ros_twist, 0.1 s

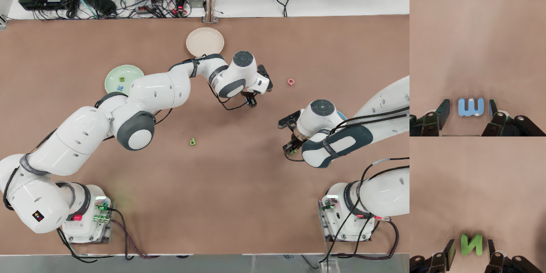R 220 -350 21, -9 -5 -99, 47 -88 0, 44. L 470 -173 19, 9 -25 -96, -95 -32 -1, 54. Camera -89 30 1057, 34 1 -94, -1 -100 -1

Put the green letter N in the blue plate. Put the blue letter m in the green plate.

right_twist: {linear: {x: -0.002, y: -0.002, z: -0.006}, angular: {x: 0.00, y: 0.00, z: 0.00}}
right_gripper: {position: 0.044}
left_twist: {linear: {x: 0.000, y: 0.000, z: 0.000}, angular: {x: 0.05, y: 0.05, z: -0.02}}
left_gripper: {position: 0.054}
